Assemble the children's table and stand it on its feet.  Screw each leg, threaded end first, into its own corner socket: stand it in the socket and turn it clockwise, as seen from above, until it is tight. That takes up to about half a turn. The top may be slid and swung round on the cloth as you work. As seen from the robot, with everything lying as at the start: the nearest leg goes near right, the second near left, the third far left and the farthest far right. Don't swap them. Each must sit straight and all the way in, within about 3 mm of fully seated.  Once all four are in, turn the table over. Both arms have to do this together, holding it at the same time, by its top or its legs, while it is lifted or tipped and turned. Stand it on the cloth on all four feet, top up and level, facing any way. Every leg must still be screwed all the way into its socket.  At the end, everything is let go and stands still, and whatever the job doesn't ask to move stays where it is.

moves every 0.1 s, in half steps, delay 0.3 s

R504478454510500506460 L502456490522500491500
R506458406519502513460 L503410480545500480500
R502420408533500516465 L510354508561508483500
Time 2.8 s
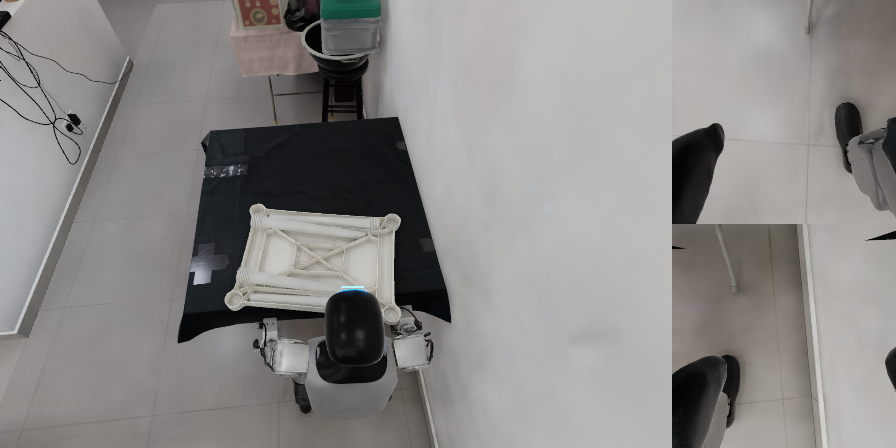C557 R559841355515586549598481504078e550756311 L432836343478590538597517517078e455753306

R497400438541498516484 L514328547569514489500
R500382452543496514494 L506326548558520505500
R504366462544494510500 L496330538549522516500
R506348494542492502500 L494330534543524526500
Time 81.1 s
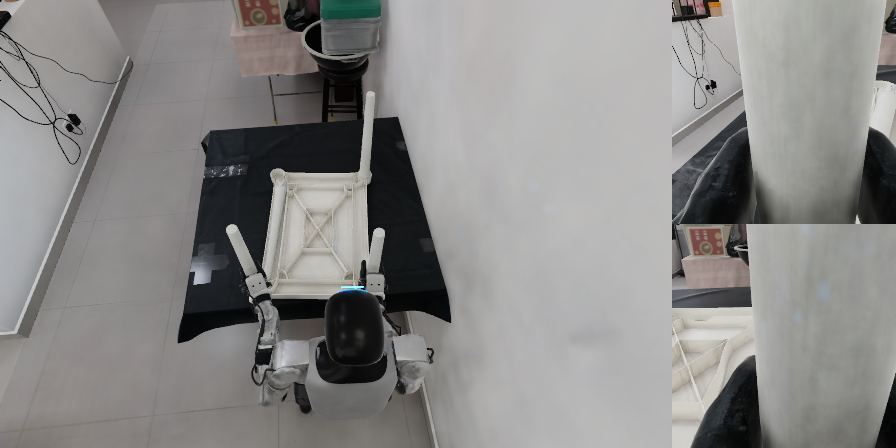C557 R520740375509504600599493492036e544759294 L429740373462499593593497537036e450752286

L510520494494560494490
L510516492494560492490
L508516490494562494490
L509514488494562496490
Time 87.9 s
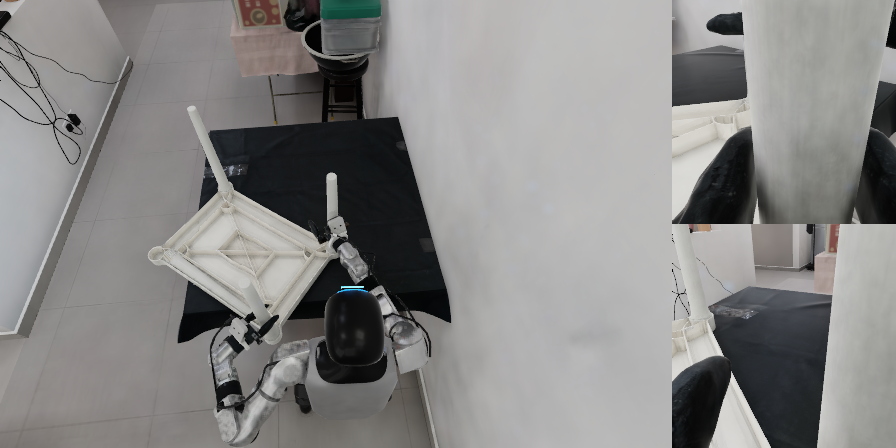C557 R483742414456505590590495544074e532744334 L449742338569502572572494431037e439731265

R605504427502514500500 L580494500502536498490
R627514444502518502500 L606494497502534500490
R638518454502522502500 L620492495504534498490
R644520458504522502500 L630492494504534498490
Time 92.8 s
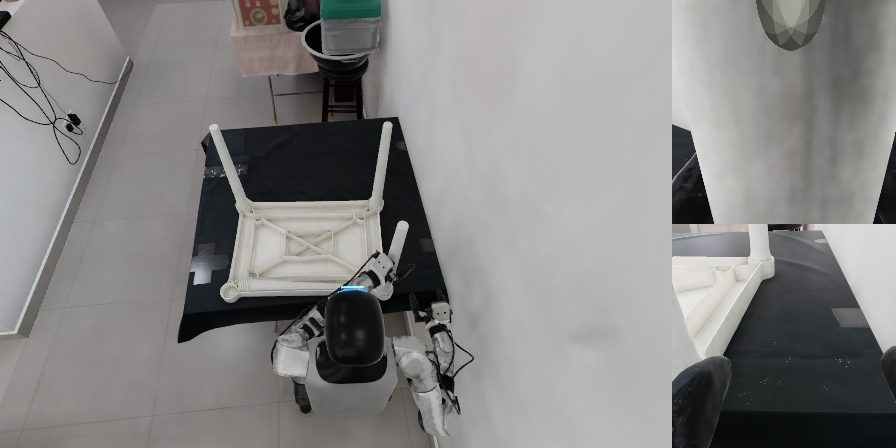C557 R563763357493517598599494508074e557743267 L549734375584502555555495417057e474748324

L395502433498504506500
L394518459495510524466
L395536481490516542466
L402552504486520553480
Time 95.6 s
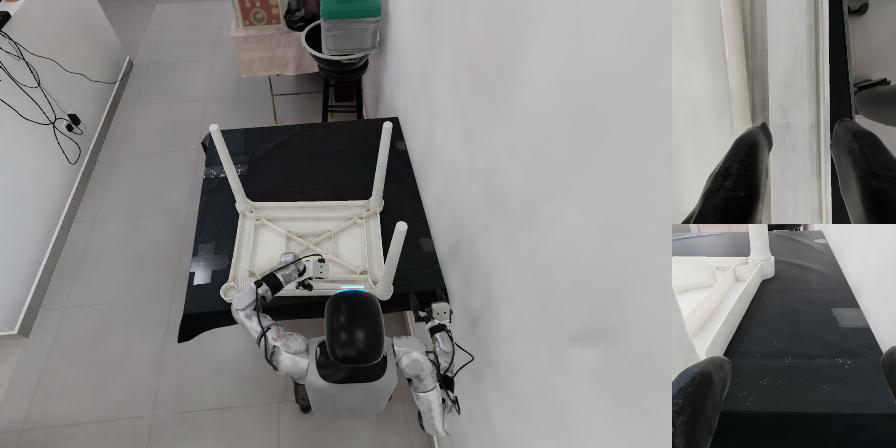C557 R563763357493517598599494508074e557743267 L478773372528596503501503400031e438720332

hold
L498514504502498500500
L496528510504496500500
L498536506
L500536500
L500532496
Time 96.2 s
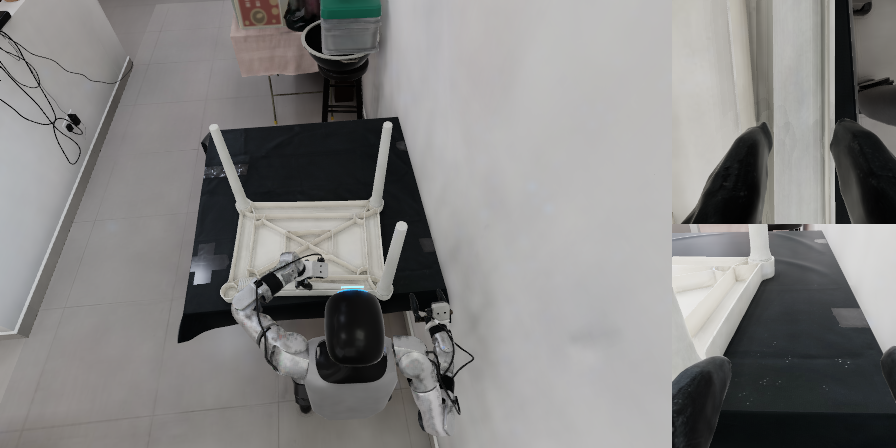C557 R563763357493517598599494508074e557743267 L477774373527596505503504400031e439720332

L500530494
L500524494
L502520494
L504520494498502500489
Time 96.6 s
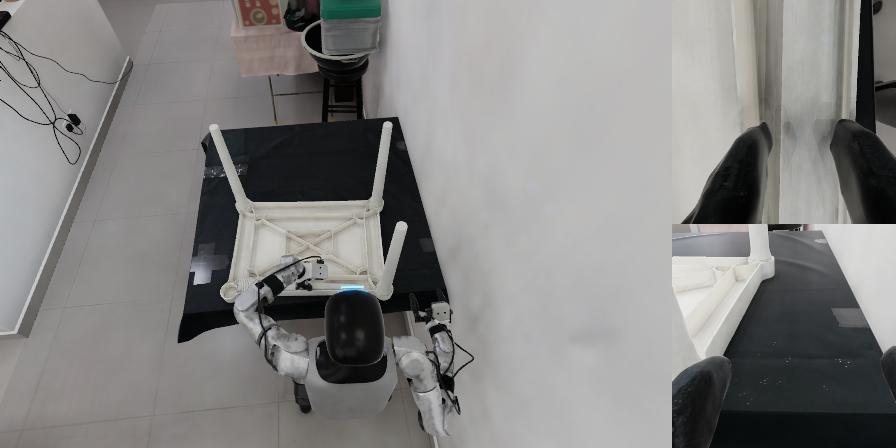C557 R563763357493517598599494508074e557743267 L477779374528596507504506400031e439723332

L504518496498500500489
L502516498498500502494
L500514498
L500510500
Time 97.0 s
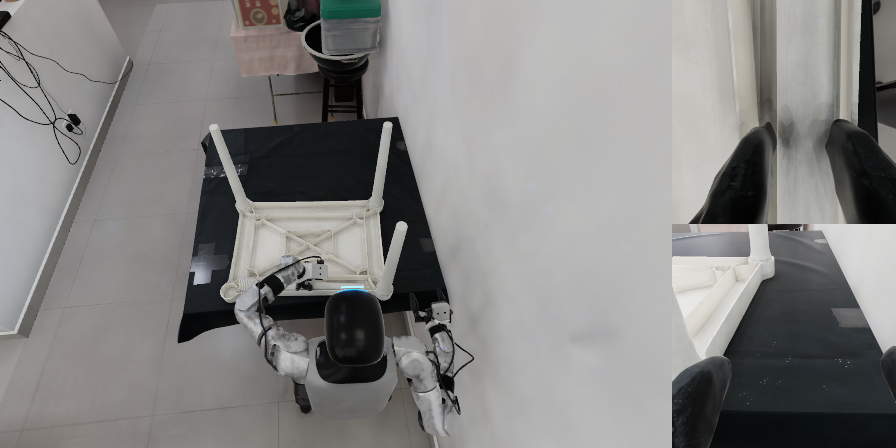C557 R563763357493517598599494508074e557743267 L477779374528596506503505400024e440723332

L500508500
L498508498
L500508496
L500512494500502500515
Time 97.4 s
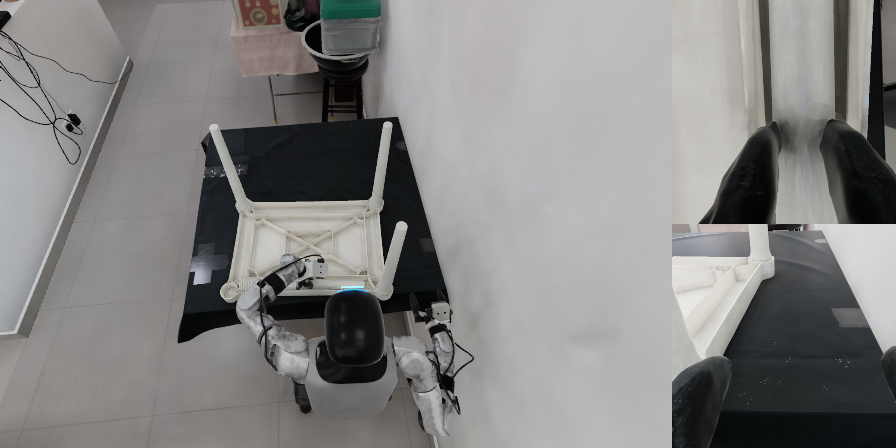C557 R563763357493517598599494508074e557743267 L477779375528596506504505400021e441723333

L500514494500502500515
L501522488498502500508
L501526488
L501532488
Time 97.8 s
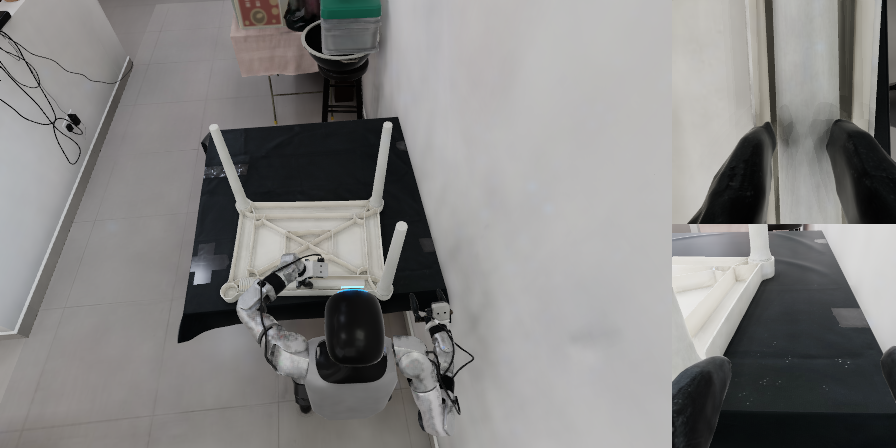C557 R563763357493517598599494508074e557743267 L477779376528596507504506400031e441723333

L503538488
L503540488
L501544486
L501544484496498504496
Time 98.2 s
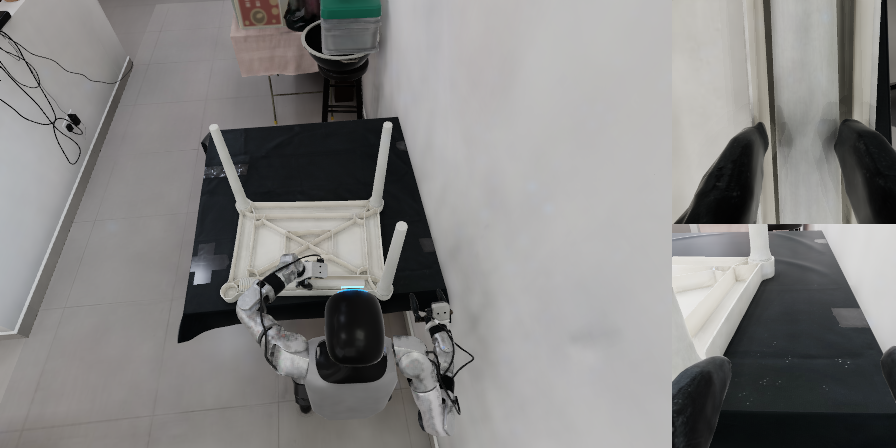C557 R563763357493517598599494508074e557743267 L477779376529596507503506400034e441723333

L501544482496498504500
L499544482496498504494
L495546474492498504495e502520492
L497542478494498504471
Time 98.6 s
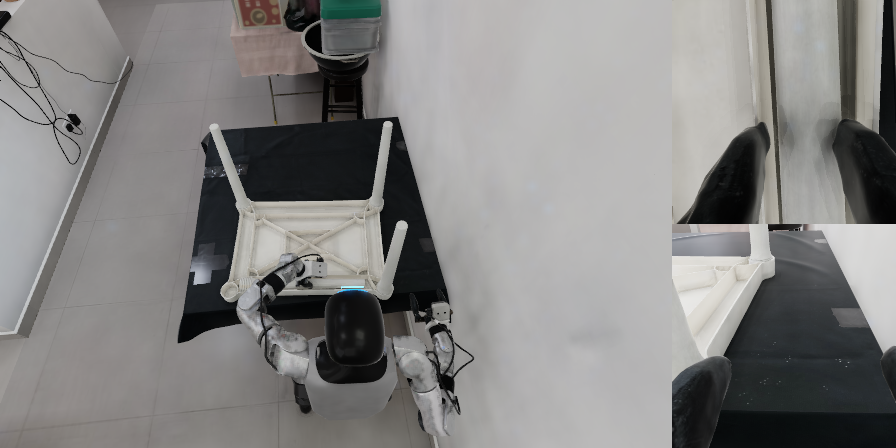C557 R563763357493517598599494508074e557743267 L477779377530595508502508400032e441724333

L499542476494500506472
L497544478498498504482e502520494
L495540482498498506484
L497538480498498504484
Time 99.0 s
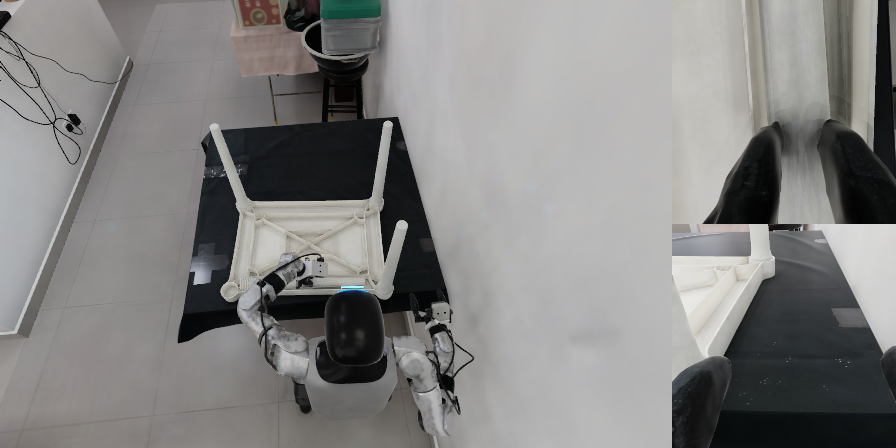C557 R563763357493517598599494508074e557743267 L477779376530595506502506400018e441724333

L495538482496498506484
L497538482496498504490
L495540482496498506490
L497538482496498504490
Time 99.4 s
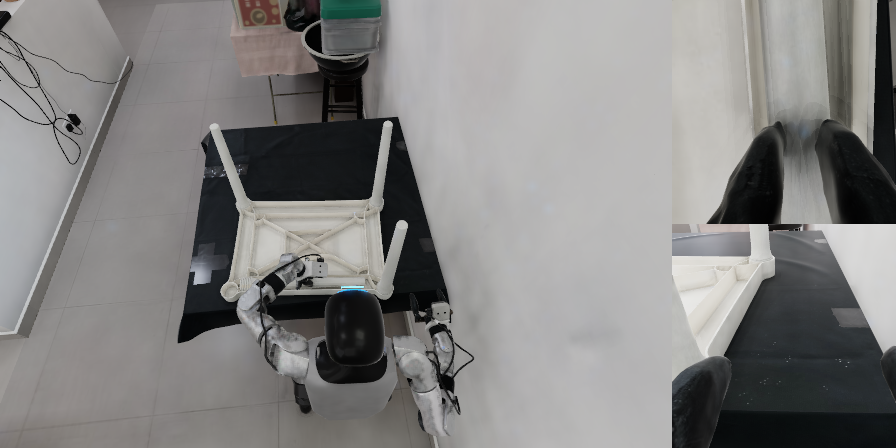C557 R563763357493517598599494508074e557743267 L477779376530595507502507400017e441724333

L495538482496498506490
L495538482496498506490
L497538482496498506490
L495538482496498504490
L495538482496498504490
L497538482496498504490
L500500500500500500490
hold
L502496494
L498500494
L498504490
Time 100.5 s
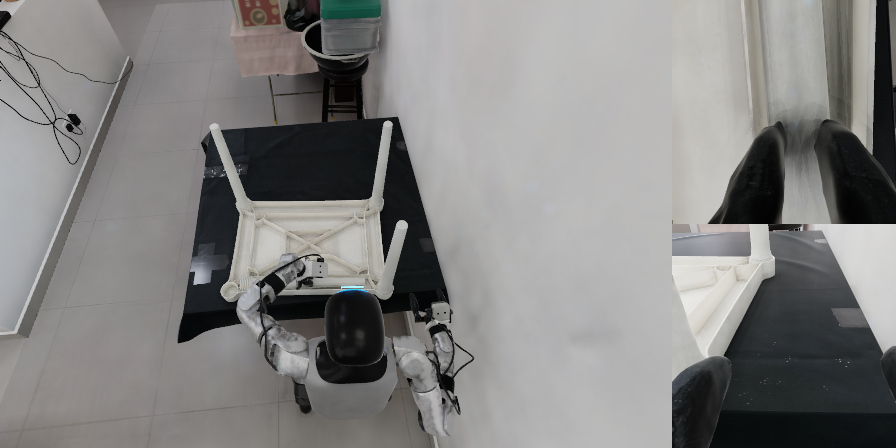C557 R563763357493517598599494508074e557743267 L478779376530595507501507400009e441724333

L504504492
L504504492
L504486492494502502500
L504468492490502504500
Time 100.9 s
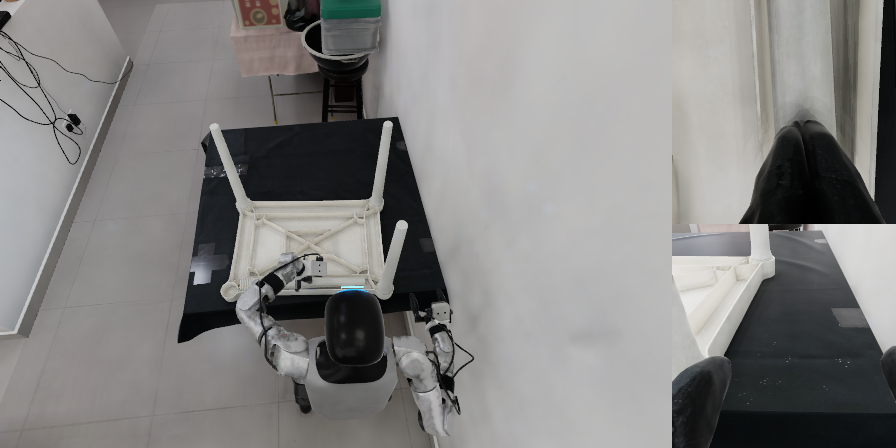C557 R563763357493517598599494508074e557743267 L477778377529595509503508400000e440723333

L501464474492502504530
L496476456492500502530
L500488462494502500521
L509496478
L506500492
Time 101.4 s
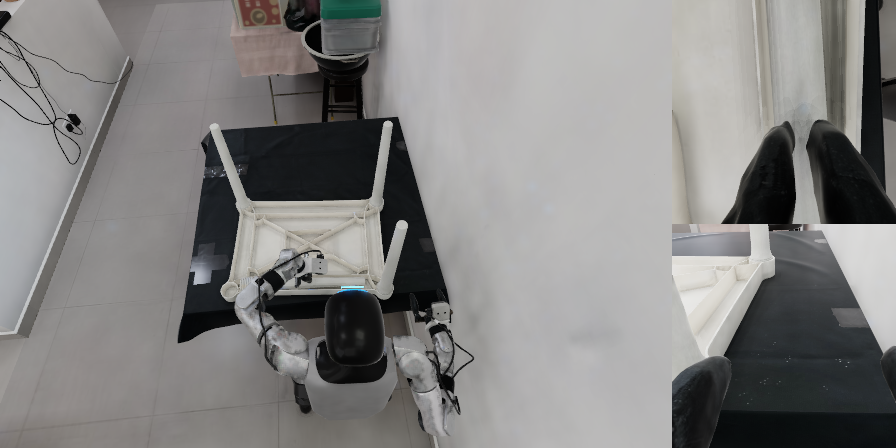C557 R563763357493517598599494508074e557743267 L476773375527596506503505400018e440721333

L504500494
L502500496
L502500496
hold
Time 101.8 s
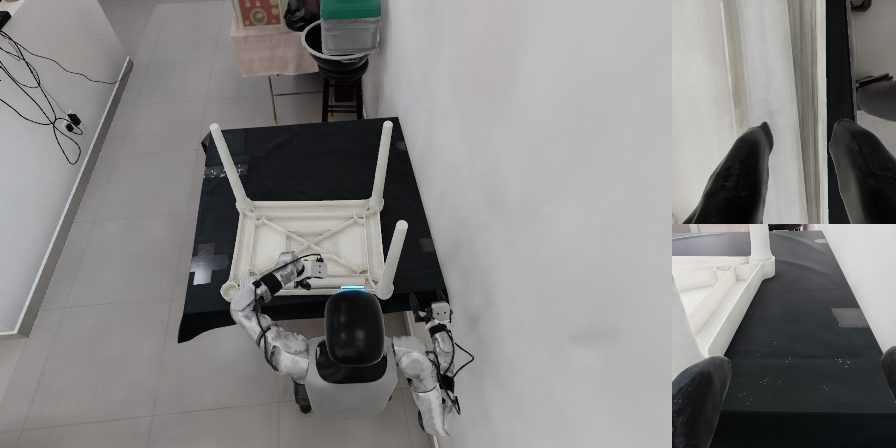C557 R563763357493517598599494508074e557743267 L476772372526596504502504400030e438719332

hold
hold
L501518516502498500500
L505534532504496500500
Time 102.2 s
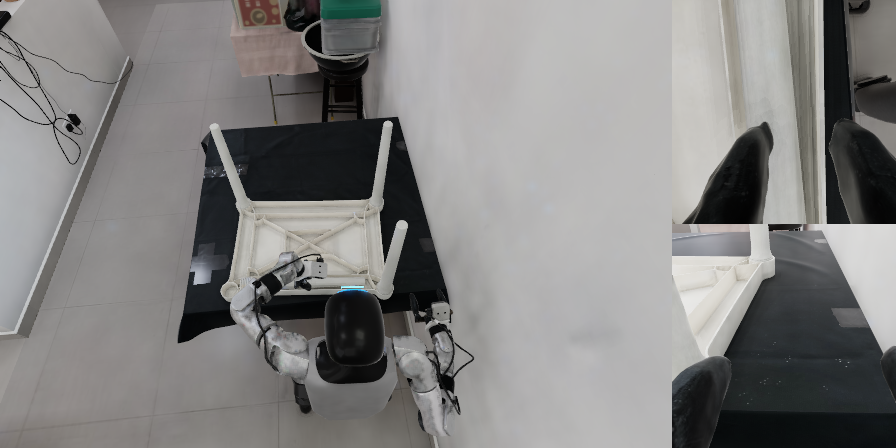C557 R563763357493517598599494508074e557743267 L476772372527596504502503400030e438720332

L501540530
L493538516
L492532504
L496528502
L498526500500500502505
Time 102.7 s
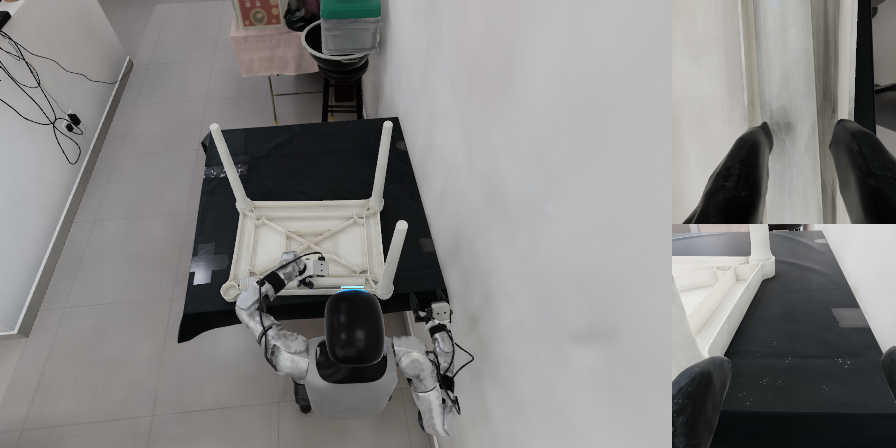C557 R563763357493517598599494508074e557743267 L478777375529596505504504400030e441722333

L498526496500500502505
L498528492
L497530488
L497532488
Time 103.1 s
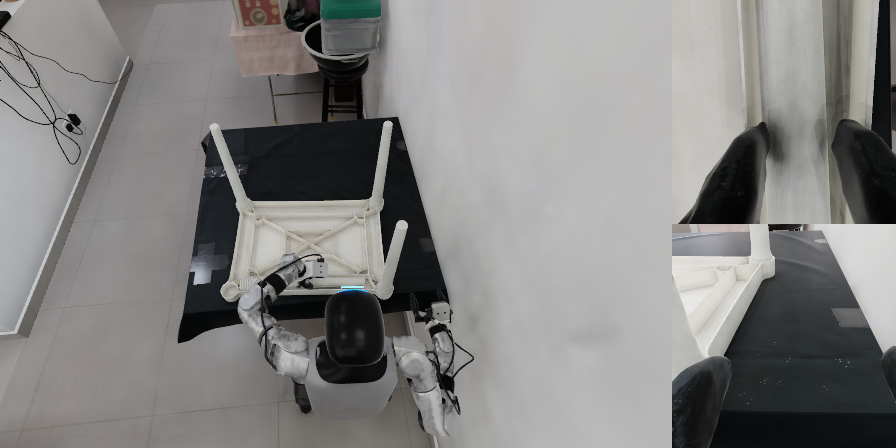C557 R563763357493517598599494508074e557743267 L477780376529596506505505400033e441724333

L500500500500500500500
L500500500500500500500
L496496500
hold
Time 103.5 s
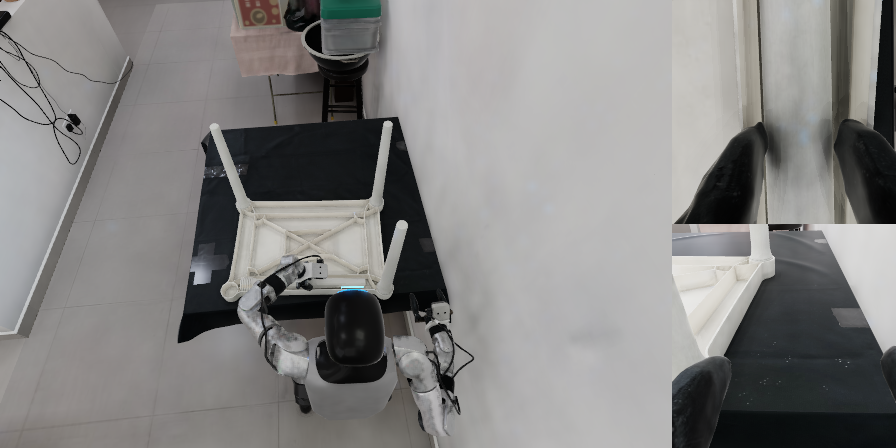C557 R563763357493517598599494508074e557743267 L477782375529595506505505400034e441725333

hold
hold
L500504496500502502500
L500508494500504504500
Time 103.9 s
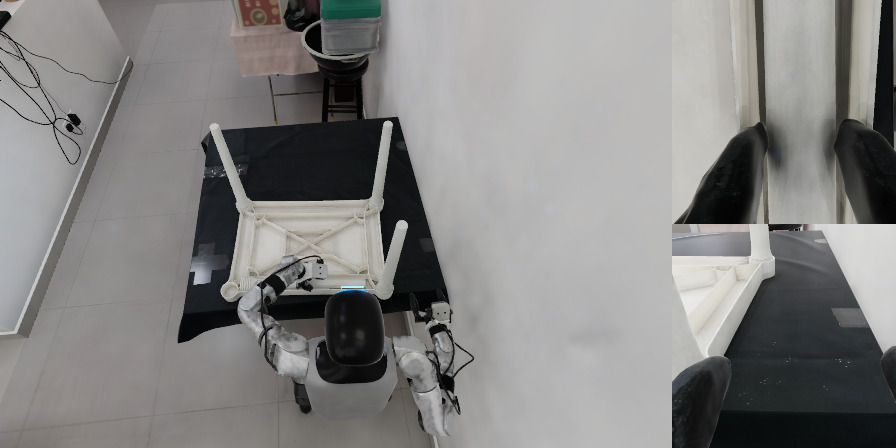C557 R563763357493517598599494508074e557743267 L477782375529596506505505400034e441725333

L500510494500504504500
L498514496
L498516496
L498518496
L498520496
L498522494
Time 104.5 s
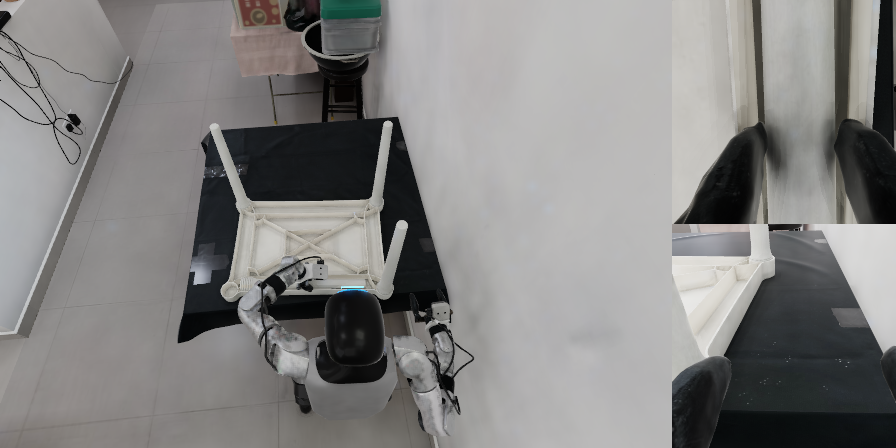C557 R563763357493517598599494508074e557743267 L477782375528596507505505400034e441725333

L500522494498502504496
L500524494
L498524494500500504493
L496524496500500504493
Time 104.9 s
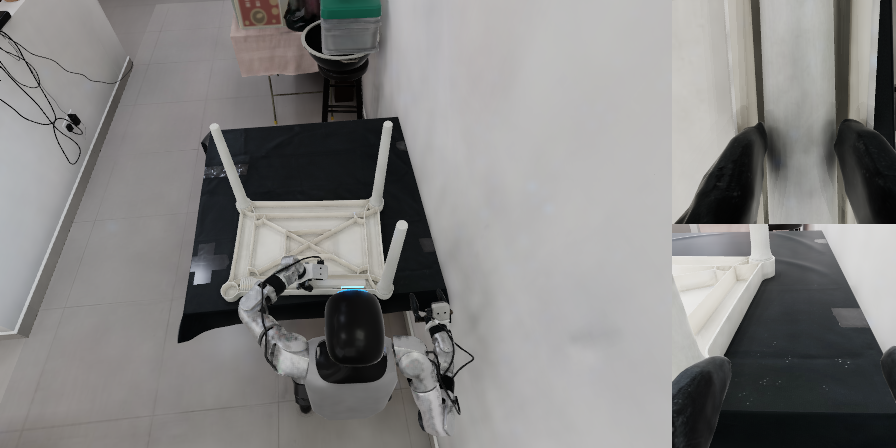C557 R563763357493517598599494508074e557743267 L477782375529596506504505400034e442725333

L498524496502500504467
L498524494500500504467
L498524494502500506467
L498524494
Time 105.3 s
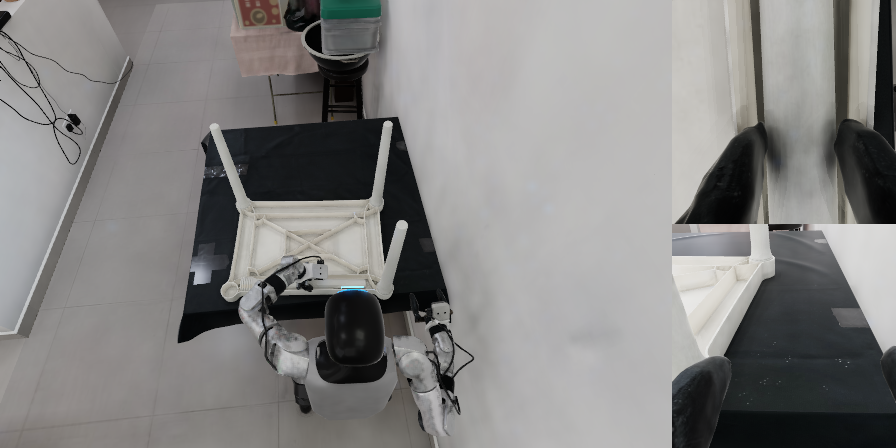C557 R563763357493517598599494508074e557743267 L477782375529596505504504400034e442725333

L498524494
L496524496
L496524496
L496524496
L496524496
L498524494
L498524494
L498524496
L496524496
L498524494
L498524494
R448500506502482500500 L510500498500500502490
R393502513504464500500 L524478501
R361498524506456500500 L524450499
R359494530508458502500 L520424499
R392486549510480502500 L507396514507494488490
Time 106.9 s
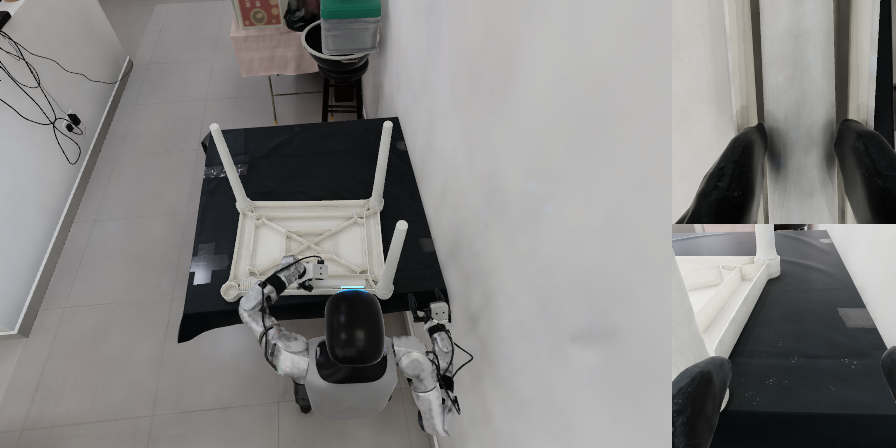C557 R558763357488516598599495513074e557744268 L478782375528596505504504400034e442725333

R423480567512502505500 L501378532515484479490
R446474580512516505500 L488382549524472467490
R456474580512520505500 L481392559530466459490
R472462551506520500486 L465398560534462455490
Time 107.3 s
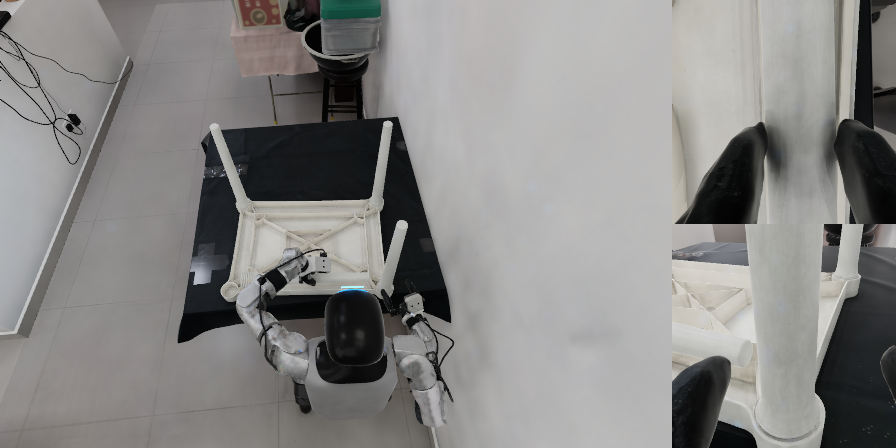C557 R538761364470510595595494531074e556749274 L479769377530595508507506400034e440720334

R485454521500518500486 L455396558536462456490
R492438504500516498491 L446392552538462456490
R492428504502516500500 L438390545538462454490
R494428502502516500500 L424392535538462454490
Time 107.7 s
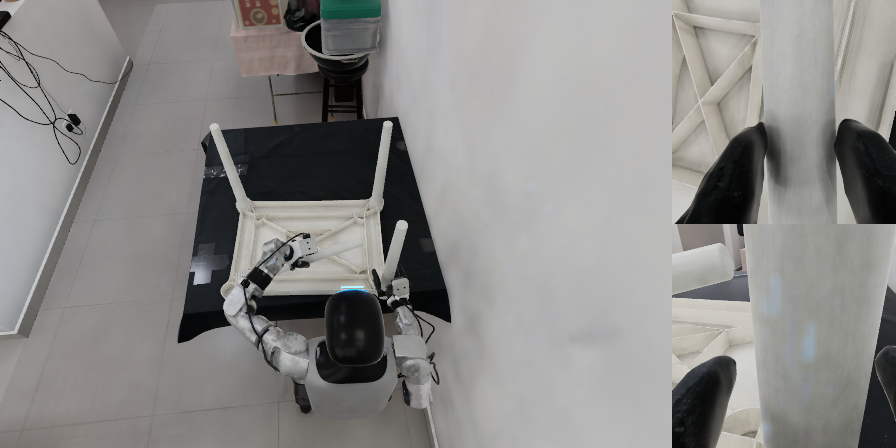C557 R533755376483504598598495518065e551756284 L473751386545584531531517407034e434716329

R494430500502516500500 L417392528540462454490
R494454500502508498500 L407394516540460454490
R492480500 L402394508542460454490
R492494500500500500460 L394398495542460456490e485516443
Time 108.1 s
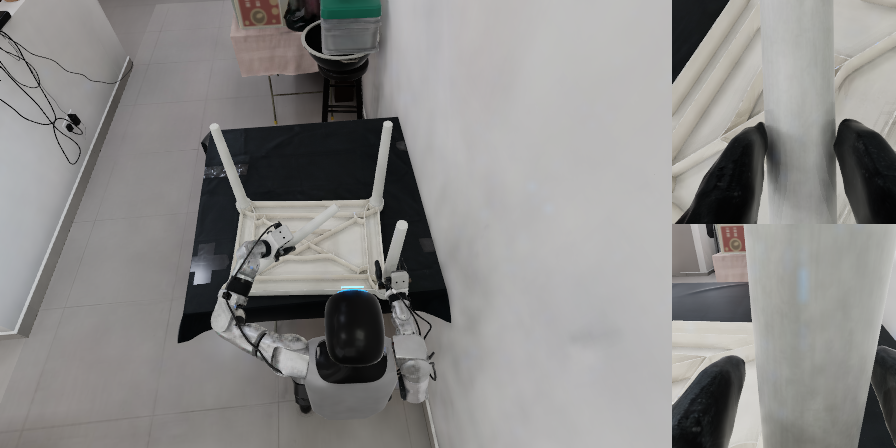C557 R534743378494504600600495506060e549757287 L460736392553562557559522422034e428715320

R490492502502498500460 L390400489544460456490e488524447
R490492502502498500460 L383406477544458456490
R490492502502498500465 L379414467544458458490
R492492500502498500465 L378428452544460458490
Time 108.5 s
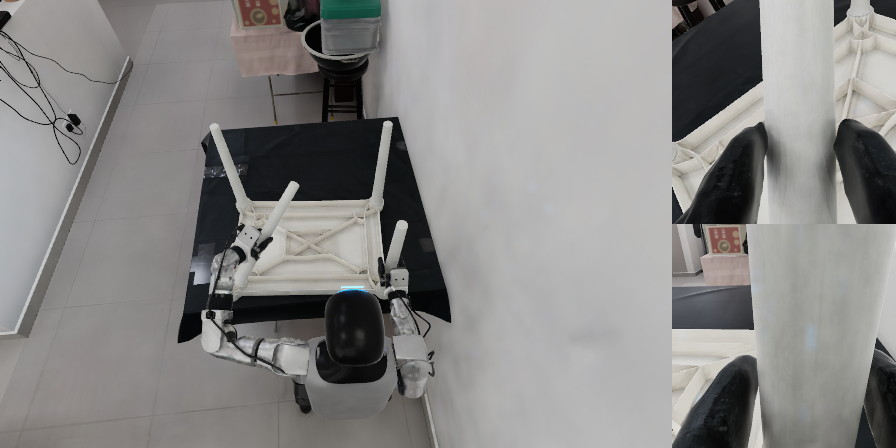C557 R534740378498504600600494502041e548758290 L441724392548536580581516444034e425717310

R492492500504498502465e512498503 L376438444544458458490
R494492500e512498503 L388460443540462464490
R496494500 L404478444536466468490
R498494500 L416502444531468471490
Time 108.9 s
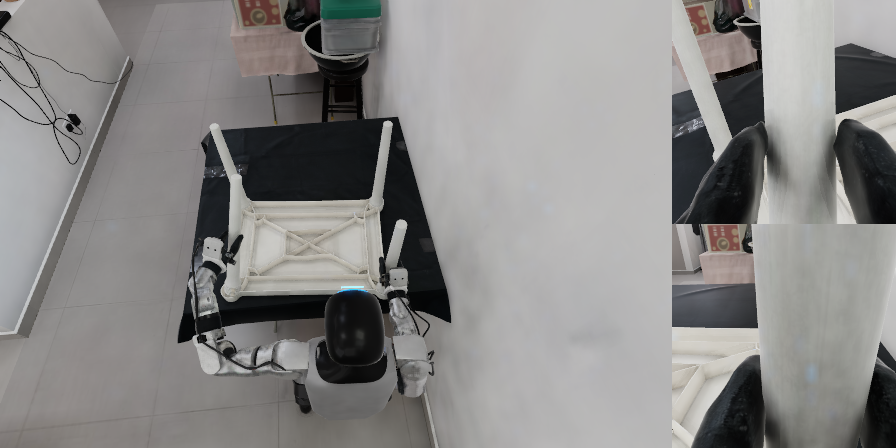C557 R534740378498505600600493502036e548758291 L420715385530507595595502470034e425724300

R498494500 L423518442529470473490
R498494500 L452510462519480485490
R498496500 L479498481510492496490
R498496500 L498492494
